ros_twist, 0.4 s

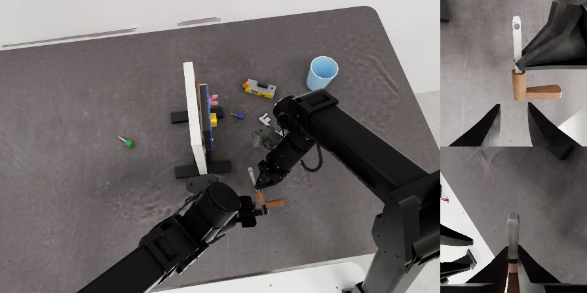R 283 -114 92, -39 56 -73, 44 -58 -68, 8. L 236 -72 117, 26 -61 -75, -12 -79 60, 27. Camera 149 -6 747, 35 -4 -94, -14 -99 -1

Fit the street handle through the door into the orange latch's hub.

right_twist: {linear: {x: 0.040, y: -0.042, z: 0.008}, angular: {x: -0.14, y: 0.72, z: -1.31}}
right_gripper: {position: 0.000}
left_twist: {linear: {x: 0.016, y: 0.032, z: -0.010}, angular: {x: -0.12, y: -0.97, z: -1.06}}
left_gripper: {position: 0.027}
